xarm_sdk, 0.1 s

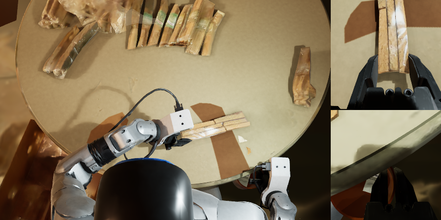R 150 -300 -57, 70 2 -71, -4 -100 -7, 9. L 245 -77 30, 17 -74 -65, -97 -25 2, 41. Camera 2 -9 850, 36 -1 -93, -1 -100 1
right.set_servo_cartesian([150.5, -300.4, -57.3, -174.5, -44.5, -6.0])
right.set_gripper_position(95)
left.set_servo_cartesian([244.9, -76.8, 30.1, 178.2, -49.2, -74.3])
left.set_gripper_position(414)

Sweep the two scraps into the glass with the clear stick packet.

right.set_servo_cartesian([150.5, -300.3, -57.2, -174.5, -44.5, -6.0])
right.set_gripper_position(0)
left.set_servo_cartesian([246.5, -76.3, 30.9, 178.9, -48.9, -74.1])
left.set_gripper_position(365)
